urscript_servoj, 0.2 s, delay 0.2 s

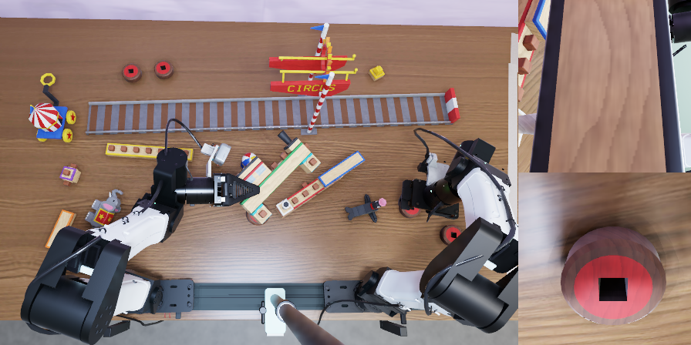R joints -33 91 51 -51 0 -21, 210 -384 56, -1 1 -100, -20 -98 -1, 79. L joints -19 87 21 38 66 -54, 223 16 148, 6 -98 -18, -18 -19 97, 31. Camera 40 21 912, 28 -2 -96, 0 -100 2
servoj([-0.5841, 1.5954, 0.8952, -0.8830, -0.0004, -0.3723]) # right
rq_move(45) # right
servoj([-0.3326, 1.5253, 0.3616, 0.6682, 1.1577, -0.9353]) # left
rq_move(172) # left

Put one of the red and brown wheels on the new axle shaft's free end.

servoj([-0.5879, 1.6141, 0.8754, -0.8379, -0.0011, -0.3760]) # right
rq_move(44) # right
rq_move(255) # left
